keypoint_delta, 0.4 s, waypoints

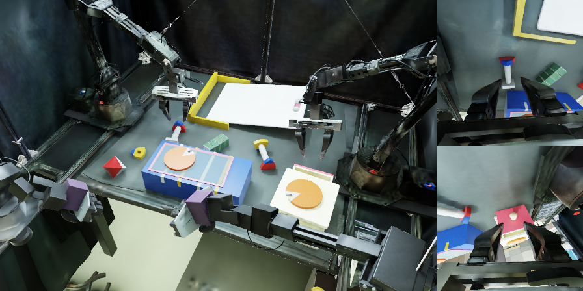R 280 696 701, -2 85 -52, 88 -24 -42, 46. L -148 713 897, 1 100 -2, 98 -2 -17, 44. Camera 800, 0 68 73, 100 0 0

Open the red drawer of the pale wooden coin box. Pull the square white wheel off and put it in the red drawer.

R503508496504498494503493494 L495508483494501503503500502
